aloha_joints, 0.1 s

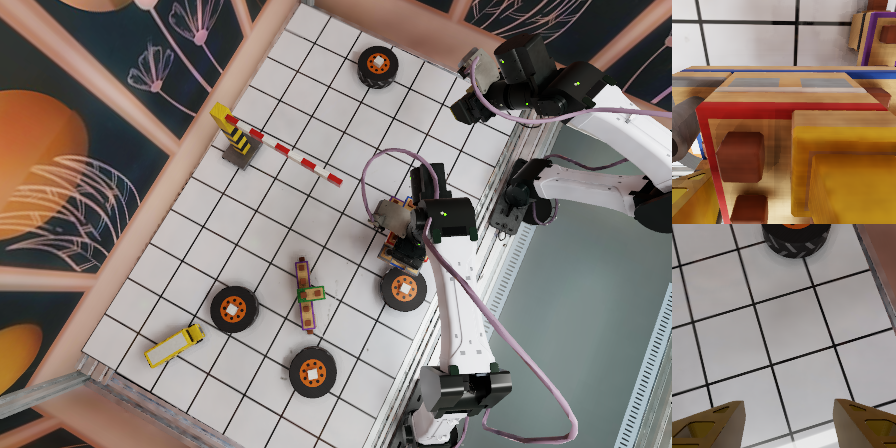R joints -19 54 51 -52 -1 -1, 240 -379 182, 54 -16 -83, -29 -96 0, 47. L joints -60 122 119 -86 0 -59, 208 -51 151, 1 -1 -100, -1 -100 1, 63. Camera 302 123 924, 8 -16 -98, -89 -46 0
[-1.046, 2.128, 2.073, -1.496, 0.004, -1.035, 0.68, -0.324, 0.951, 0.886, -0.899, -0.025, -0.017, 0.51]

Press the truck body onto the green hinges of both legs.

[-1.052, 2.143, 2.077, -1.494, -0.006, -1.040, 0.55, -0.324, 0.951, 0.886, -0.899, -0.025, -0.017, 0.51]
